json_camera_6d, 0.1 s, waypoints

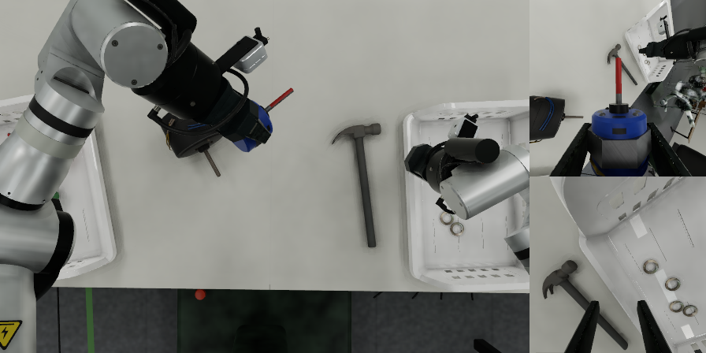R 334 -21 802, 1 -12 99, 88 48 5, 49. L -33 -81 594, 53 27 80, 64 50 -59, 70. Camera 896, -1 -1 -100
{"right": {"position": [0.334, -0.021, 0.802], "rotation": [0.484, -0.868, -0.109, 0.875, 0.482, 0.046], "gripper": 0.049}, "left": {"position": [-0.033, -0.081, 0.594], "rotation": [0.562, -0.822, -0.087, 0.637, 0.498, -0.588], "gripper": 0.070}}

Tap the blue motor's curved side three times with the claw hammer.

{"right": {"position": [0.297, -0.025, 0.801], "rotation": [0.307, -0.948, -0.081, 0.952, 0.306, 0.022], "gripper": 0.050}, "left": {"position": [-0.033, -0.081, 0.594], "rotation": [0.562, -0.824, -0.079, 0.639, 0.492, -0.591], "gripper": 0.055}}
